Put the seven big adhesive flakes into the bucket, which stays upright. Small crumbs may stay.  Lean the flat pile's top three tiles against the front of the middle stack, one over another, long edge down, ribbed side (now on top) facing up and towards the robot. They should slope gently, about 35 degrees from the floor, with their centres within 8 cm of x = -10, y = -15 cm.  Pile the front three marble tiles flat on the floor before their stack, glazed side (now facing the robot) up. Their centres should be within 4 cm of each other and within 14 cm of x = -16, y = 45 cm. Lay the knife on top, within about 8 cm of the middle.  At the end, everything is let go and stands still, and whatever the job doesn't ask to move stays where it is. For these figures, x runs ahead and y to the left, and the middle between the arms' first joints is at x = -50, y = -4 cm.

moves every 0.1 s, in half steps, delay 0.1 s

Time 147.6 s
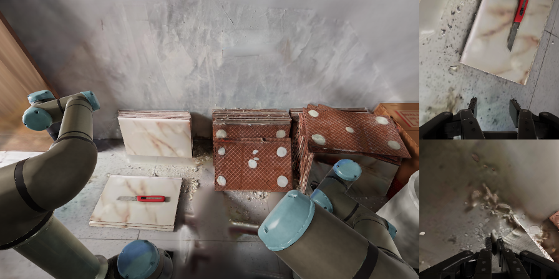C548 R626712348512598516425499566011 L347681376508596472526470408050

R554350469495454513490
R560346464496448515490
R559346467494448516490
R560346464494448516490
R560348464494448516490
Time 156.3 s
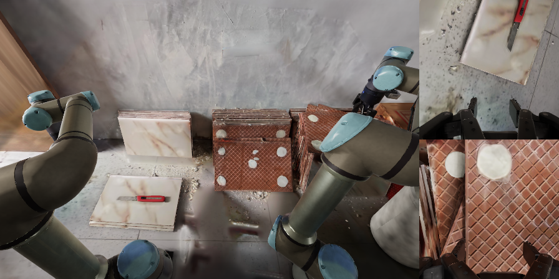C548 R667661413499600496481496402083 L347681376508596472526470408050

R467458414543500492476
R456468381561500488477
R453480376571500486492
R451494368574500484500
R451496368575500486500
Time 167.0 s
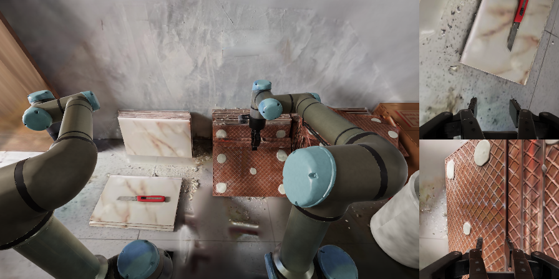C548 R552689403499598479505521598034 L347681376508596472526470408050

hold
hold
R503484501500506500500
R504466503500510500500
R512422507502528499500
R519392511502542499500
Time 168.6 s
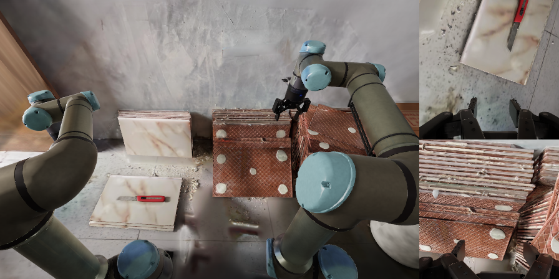C548 R588651411497600497599503489083 L347681376508596472526470408050

R625478524500610491500
R635490525497610495500
R645502527495610498500
R647504528496610500500
R650506529494610501500
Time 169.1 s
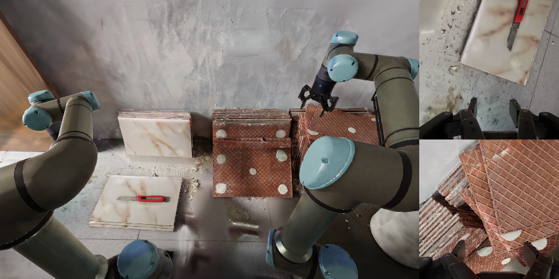C548 R618648416499600497555498417083 L347681376508596472526470408050

R650506529494610501500
R650506529494610501500
R649506527495610498500
R636518527496598500500
R623532524496588500500
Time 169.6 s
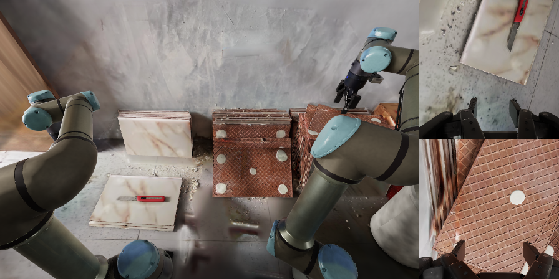C548 R652649423496600495473494404083 L347681376508596472526470408050

R586536516498560501500
R559532511498540501500
R525518506500516500500
R512512503498508501500
hold
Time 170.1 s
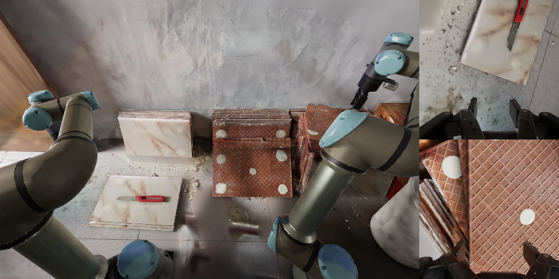C548 R664654425494600495445493416083 L347681376508596472526470408050

hold
hold
hold
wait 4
R517524498500498500500
R534548497500496500500
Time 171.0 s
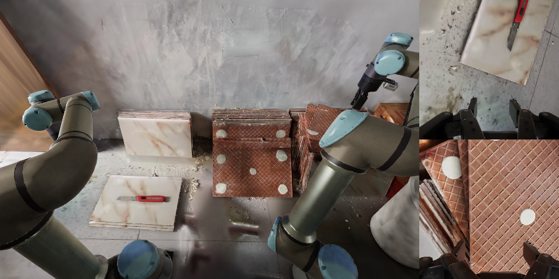C548 R665655425494600495445493417083 L347681376508596472526470408050

R530564499
R513560500
R499542498
R495530494
R493512490
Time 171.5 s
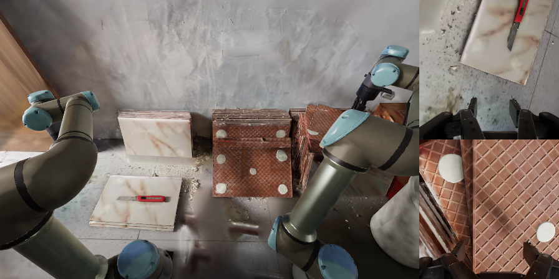C548 R668667425494600495447492416083 L347681376508596472526470408050

R491502486
R486496485502496499500
R480498481502492499500
R472498478502488499500
R466498476500486500500
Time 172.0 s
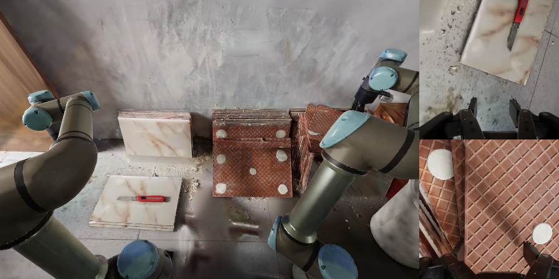C548 R665668421495600495450493414084 L347681376508596472526470408050

R465500475499484498500
R465500475499484498500
R467500474499482498500
R467498474500484500500
R469500473500484500500
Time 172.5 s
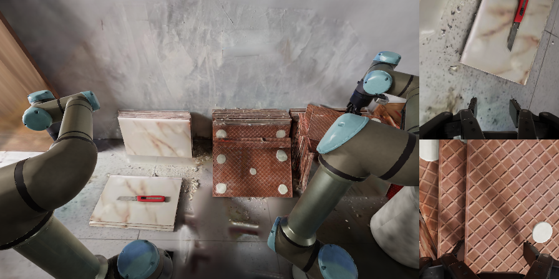C548 R658668416496600494461493408084 L347681376508596472526470408050

R468500471500484500500
R470500470500484500500
R470500470499484498500
R472500469499484498500
R471500468499484498500
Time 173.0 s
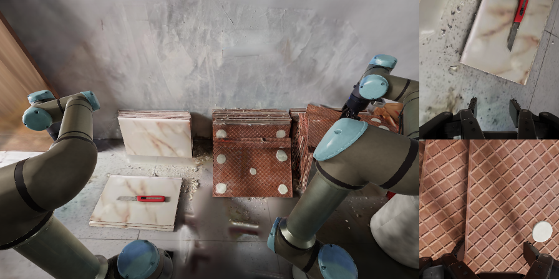C548 R652668410498600494472493404084 L347681376508596472526470408050

R481488480500490500500
R490478494
R498470492504498500500
R498470481510498497500
R495462449528500493476
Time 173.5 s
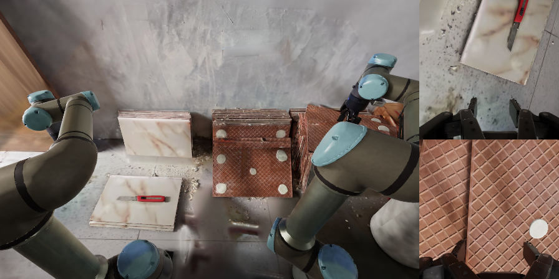C548 R649664406499600496477496403083 L347681376508596472526470408050

R493456426544500490476
R490466402562500485476
R488480399568500485492
R489492394572500483500
R489492396570500484500
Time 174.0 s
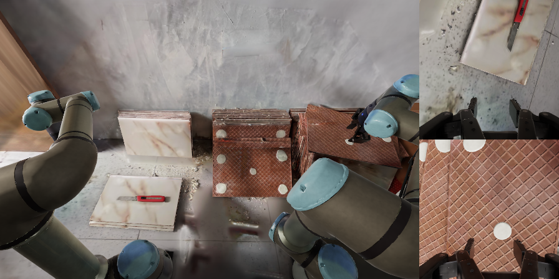C548 R648658386509591540479541411059 L347681376508596472526470408050

R489510405564500485500
R491528413557500485500
R493536439541500489500
R496530460527500491500
R497516484510500497500
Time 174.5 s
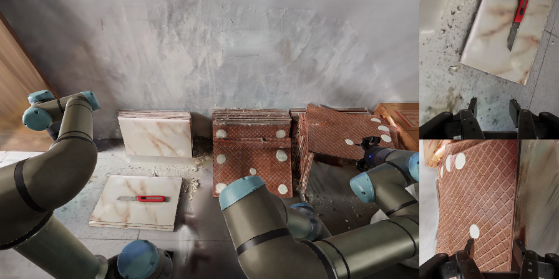C548 R646663369517567572484574434059 L347681376508596472526470408050

R498508492
hold
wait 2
R500508513500508500500
R500518527501516502500
R503534538501514502500
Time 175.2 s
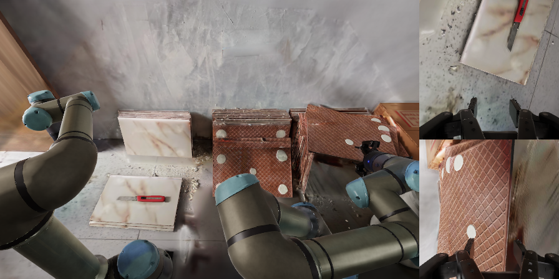C548 R646665370520566572482575436059 L347681376508596472526470408050

R509540540
R510530533
R506518526
R505498515
R503488512
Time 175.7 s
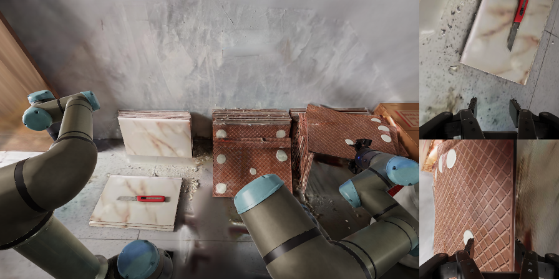C548 R647670377522566572480575437059 L347681376508596472526470408050

R503472505
R500464504
R503436505
R502418508
R503410505502500499478
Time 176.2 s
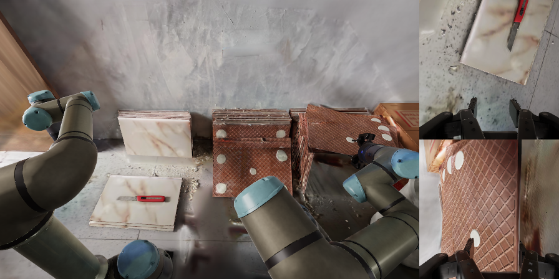C548 R648660378522567571479575437060 L347681376508596472526470408050

R501418502502500499478
R504420513502500499478
R510414529500498500493
R510430535
R510446531
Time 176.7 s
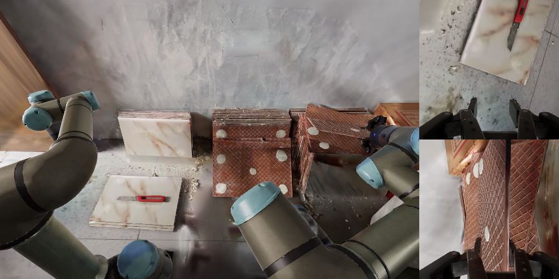C548 R649641382521566572480575437038 L347681376508596472526470408050

R506466522
R506474517
R500488504499500498462
R499496498501500497462
R497500495500500500462
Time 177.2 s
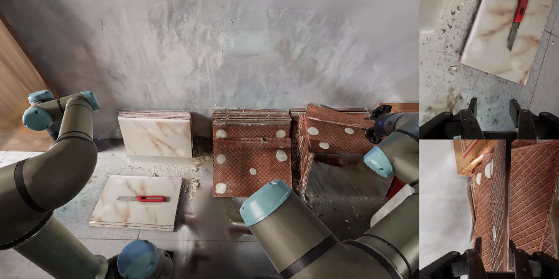C548 R650637385522566571480575437022 L347681376508596472526470408050

R499500498500500500477
R500500500500500500491
R500498500502500499491
R500498500502500499491
hold
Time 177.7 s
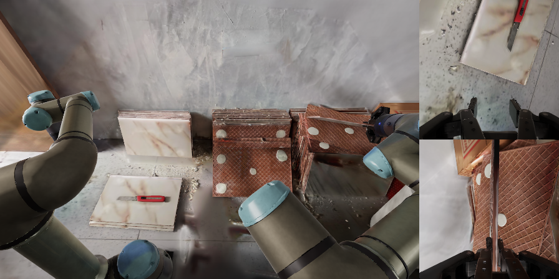C548 R650637385522566572480575437009 L347681376508596472526470408050

hold
hold
hold
R502486508492500502491
R504474518485500505491
R503446538470492508491
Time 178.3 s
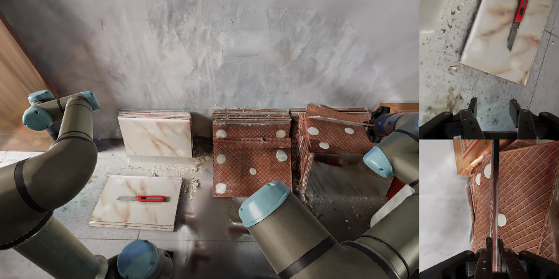C548 R650635386521569569479572434009 L347681376508596472526470408050

R500430551460482509491
R483428553462456503491
R472444543471438501490
R457460530481424498491
R455460526483424497491
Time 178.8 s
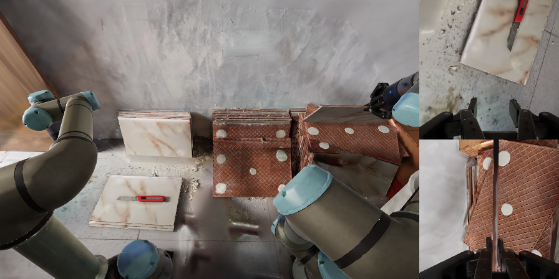C548 R646622395499585552504552415009 L347681376508596472526470408050

R448470512485424496491
R444474505487424495491
R437482490490422494491
R435484485491422491491
R433488477491422491491
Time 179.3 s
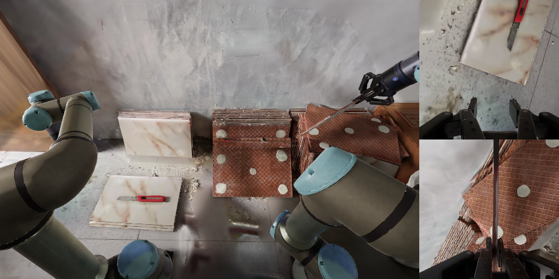C548 R633617395476591534556542429009 L347681376508596472526470408050

R433488477491422491491
R430496474492422493491
R426504472494422492491
R417518467495422494491
R413526462497422495491
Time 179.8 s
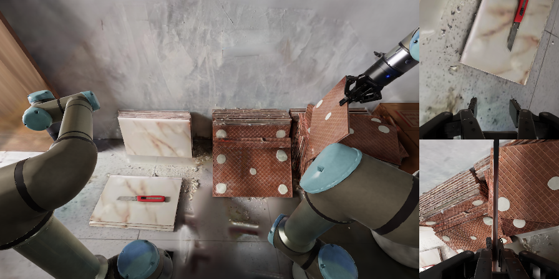C548 R617617389468594511590534473009 L347681376508596472526470408050

R404542458497422499491
R397554452497422499491
R391564451500420500491
R388568448500420500491
R391574451500422500491
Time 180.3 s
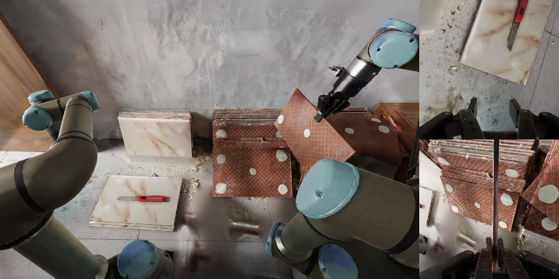C548 R594629379469595489589533531009 L347681376508596472526470408050

R390580453500422500491
R396592460500422500491
R396600464498422501491
R401610470498424501491
R404616476498426501491
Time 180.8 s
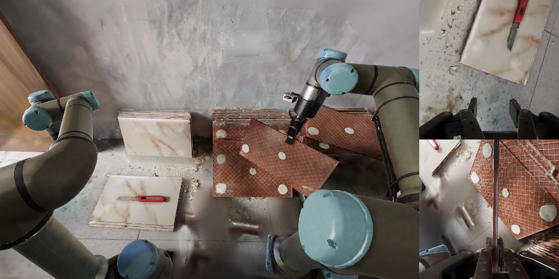C548 R569650370481594473555533577009 L347681376508596472526470408050

R411620481498430501491
R413622482496432502491
R432616493494444501491
R448612503494456501491
R472584511494474501491
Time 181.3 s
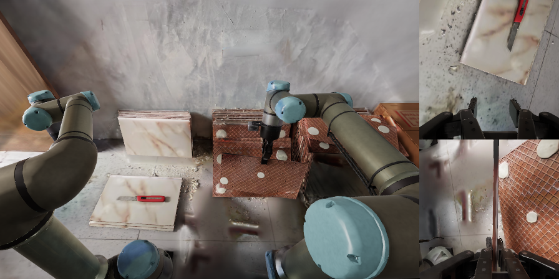C548 R552676367496593465512536593009 L347681376508596472526470408050

R482562509494482501491
R494528505496492500491
R496514502
hold
hold
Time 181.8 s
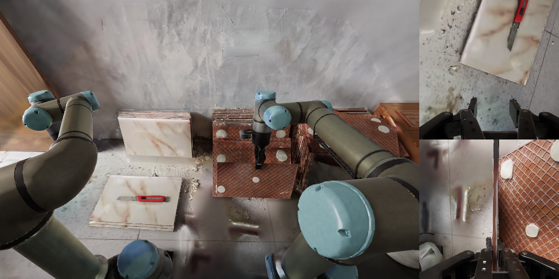C548 R550684369498593462505538592009 L347681376508596472526470408050

R502514499
R500526500
R500528500
R500520500
R500512500501500502525
R500508500501500502525
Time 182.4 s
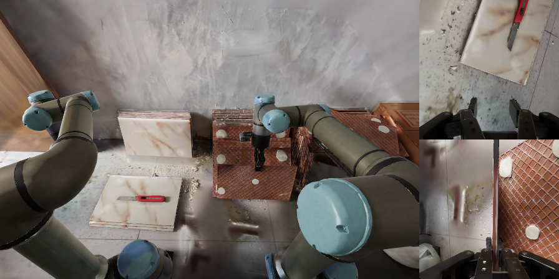C548 R550689369498593462505538592009 L347681376508596472526470408050

R500508513503500501525
R501510524504500498515
R504522545508500498500
R505528556510500497500
R504536563513500498500
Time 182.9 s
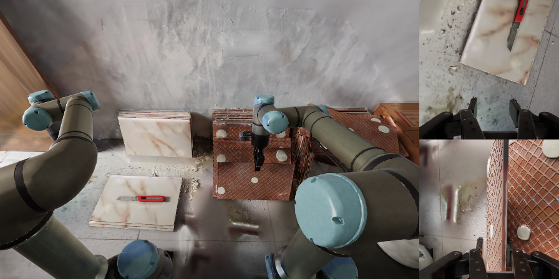C548 R550692375498594467505534594033 L347681376508596472526470408050

R504538563513500500500
R502536555515500499500
R502534546513500500500
R502524532511500499500
R502518528509500500500
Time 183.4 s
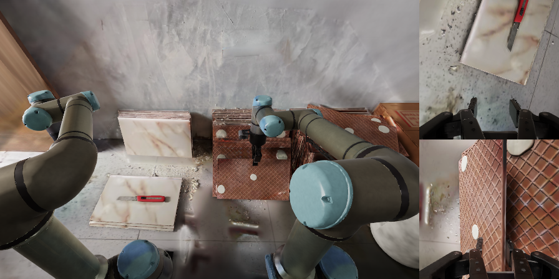C548 R551700387499597477505523597033 L347681376508596472526470408050

R502502519
R501494515
R501478511
R501470511
R501478506
